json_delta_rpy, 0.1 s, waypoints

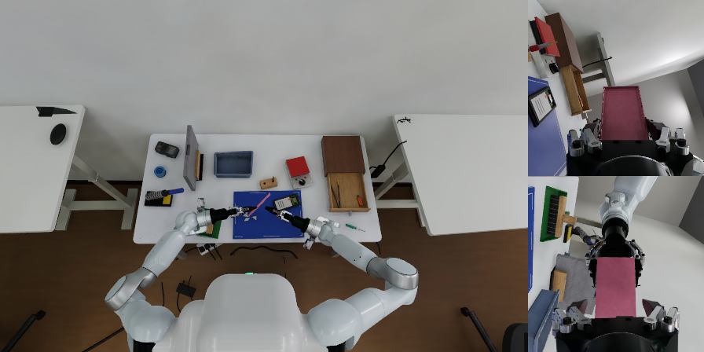R 453 -86 182, 41 90 11, -26 0 97, 82. L 453 -37 184, 16 -99 4, -26 0 97, 64. Camera 77 -47 1375, 40 -2 -91, -3 -100 2

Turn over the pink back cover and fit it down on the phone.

{"right": {"position": {"x": 4.0, "y": 7.5, "z": 2.4}, "rotation": {"roll": 0.4, "pitch": 0.2, "yaw": -0.2}, "grip": 1.00}, "left": {"position": {"x": -0.2, "y": 0.3, "z": 0.4}, "rotation": {"roll": -0.1, "pitch": 0.2, "yaw": 0.2}, "grip": 0.65}}
